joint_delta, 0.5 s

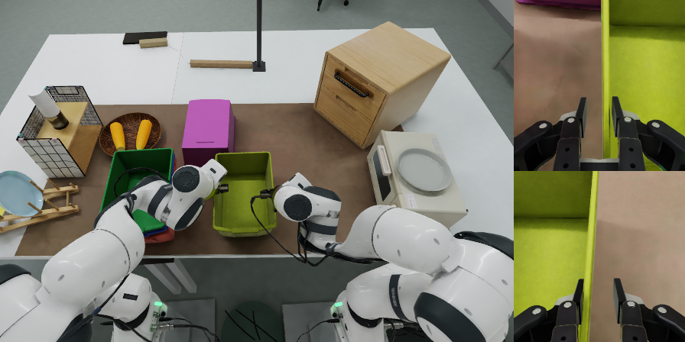R joints 17 -27 23 -163 -42 164 79, 365 -99 124, 60 11 -79, 8 -99 -8, 30. L joints -12 -32 -34 -160 -11 155 -36, 364 128 129, 42 -7 -90, 2 -100 8, 29. Camera -192 -17 1078, 56 -1 -83, -2 -100 0

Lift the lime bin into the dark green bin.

R477514518524501494510499 L508510485522509481464501
